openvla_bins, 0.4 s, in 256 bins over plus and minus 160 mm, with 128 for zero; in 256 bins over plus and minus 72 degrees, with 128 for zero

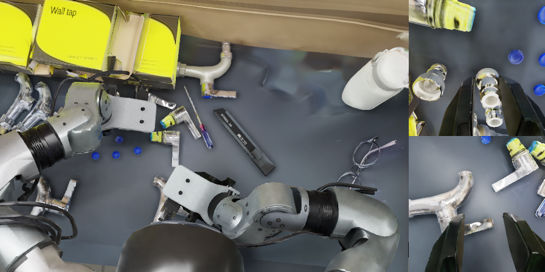R -24 84 885, -47 -21 85, 52 -85 8, 34. L -167 -22 938, 1 16 99, -8 98 -16, 21. Camera 943, 0 -15 -99

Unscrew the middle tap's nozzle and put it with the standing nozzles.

139 108 134 138 119 152 106 128 128 128 128 128 128 0
